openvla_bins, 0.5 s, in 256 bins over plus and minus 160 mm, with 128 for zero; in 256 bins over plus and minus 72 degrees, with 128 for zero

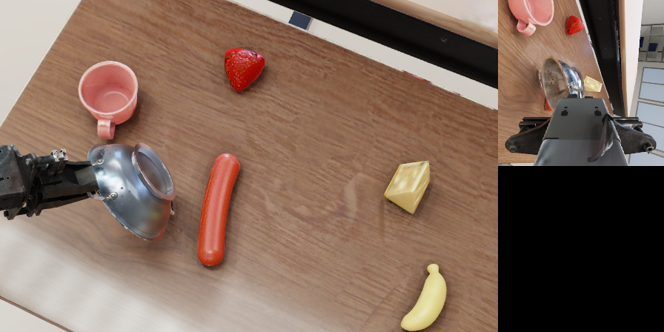R -142 13 681, 83 -13 54, 42 -48 -77, 7. Camera 771, 0 -36 -93

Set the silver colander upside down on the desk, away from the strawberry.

95 157 158 123 117 132 0
